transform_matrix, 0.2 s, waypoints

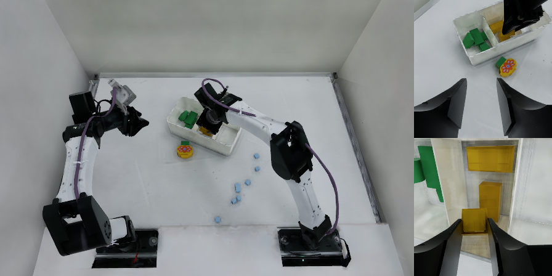R 410 41 85, 46 13 -88, -41 -84 -34, 31. L 345 251 244, 60 -72 -35, -76 -65 2, 41. Camera -173 42 969, 52 -1 -86, -1 -100 0
right matrix: 0.784 -0.413 0.464 0.410 -0.522 -0.843 0.131 0.041 0.337 -0.345 -0.876 0.085; gripper: 0.031
left matrix: 0.240 -0.760 0.604 0.345 -0.256 -0.649 -0.716 0.251 0.937 0.017 -0.350 0.244; gripper: 0.041

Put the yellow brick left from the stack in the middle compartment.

right matrix: 0.772 -0.410 0.486 0.415 -0.512 -0.854 0.093 0.040 0.377 -0.321 -0.869 0.071; gripper: 0.000
left gripper: 0.040
